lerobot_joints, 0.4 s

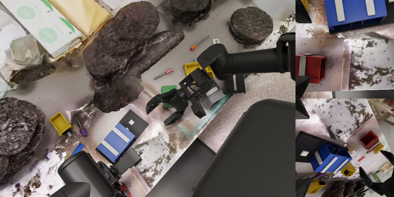R joints -14 -49 53 -77 33 -43 9, 299 -81 87, 15 86 -50, 66 29 69, 108. L joints -82 42 -123 -127 56 66 1, 245 176 88, 0 -1 -100, -100 8 0, 102. Camera 178 68 946, 22 -23 -95, -72 -69 0
{"right_j1.pos": -13.9, "right_j2.pos": -48.9, "right_j3.pos": 53.0, "right_j4.pos": -77.4, "right_j5.pos": 32.5, "right_j6.pos": -43.4, "right_j7.pos": 9.4, "right_grip.pos": 100, "left_j1.pos": -82.3, "left_j2.pos": 42.2, "left_j3.pos": -122.8, "left_j4.pos": -127.2, "left_j5.pos": 55.6, "left_j6.pos": 66.1, "left_j7.pos": 0.7, "left_grip.pos": 95}

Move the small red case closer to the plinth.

{"right_j1.pos": -13.9, "right_j2.pos": -48.9, "right_j3.pos": 53.0, "right_j4.pos": -77.4, "right_j5.pos": 32.5, "right_j6.pos": -43.4, "right_j7.pos": 9.4, "right_grip.pos": 100, "left_j1.pos": -82.4, "left_j2.pos": 45.8, "left_j3.pos": -128.4, "left_j4.pos": -130.7, "left_j5.pos": 50.9, "left_j6.pos": 64.4, "left_j7.pos": 1.9, "left_grip.pos": 94}
